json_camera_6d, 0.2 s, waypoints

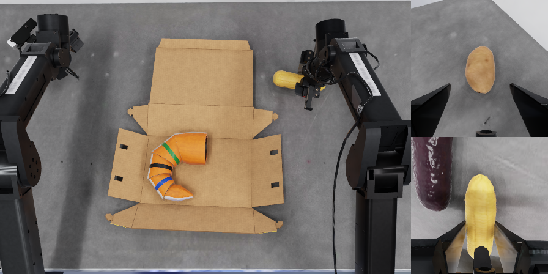R 240 -142 997, -17 10 98, -20 97 -13, 37. L -391 -196 980, -44 -17 88, 63 -76 17, 85. Camera 848, -1 -46 -89
{"right": {"position": [0.240, -0.142, 0.997], "rotation": [0.965, 0.219, 0.143, -0.201, 0.971, -0.131], "gripper": 0.037}, "left": {"position": [-0.391, -0.196, 0.980], "rotation": [-0.642, -0.632, -0.434, 0.631, -0.757, 0.169], "gripper": 0.085}}

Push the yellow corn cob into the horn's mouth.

{"right": {"position": [0.238, -0.141, 0.998], "rotation": [0.964, 0.221, 0.145, -0.201, 0.970, -0.139], "gripper": 0.000}, "left": {"position": [-0.391, -0.196, 0.980], "rotation": [-0.642, -0.631, -0.435, 0.631, -0.757, 0.168], "gripper": 0.086}}
